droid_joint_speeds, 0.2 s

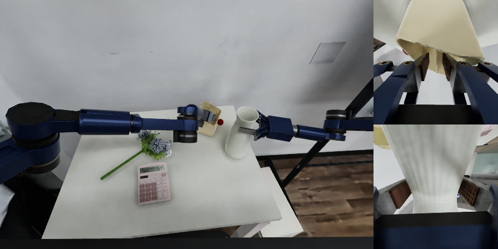R joints -37 36 -71 34 -66 -140, 494 -208 192, 23 97 1, -97 23 -1, 69. L joints 9 102 -45 -40 45 105, 629 -103 95, 66 -29 -70, 41 91 0, 25. Torso joints 72. Base. Camera 23 -1 678, 69 -1 -73, -1 -100 0

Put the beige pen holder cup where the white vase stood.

[0.00, 0.00, 0.00, 0.00, 0.00, 0.00, 0.23, -0.09, -0.19, -0.35, 0.00, 0.15, -0.09, 0.65, 0.000, 0.000, 0.000, 0.00]
